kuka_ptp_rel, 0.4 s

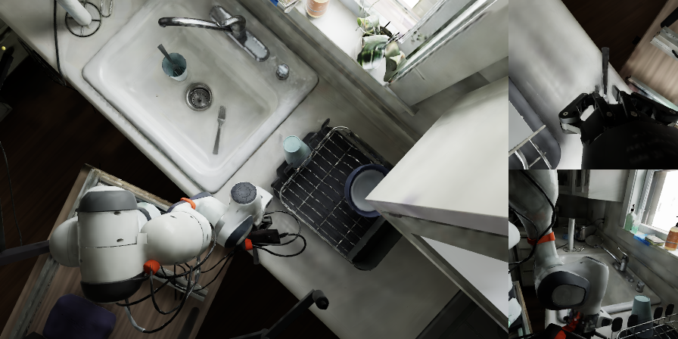R joints -46 4 -17 -157 -56 153 -45, 131 -354 206, -34 -23 -91, -58 82 1, 37. Camera 274 -294 1629, 3 2 -100, 42 -91 0

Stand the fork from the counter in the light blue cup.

PTP_REL {A1 0.12, A2 -0.06, A3 -0.01, A4 0.02, A5 0.16, A6 -0.08, A7 -0.05}
GRIP(36.6)
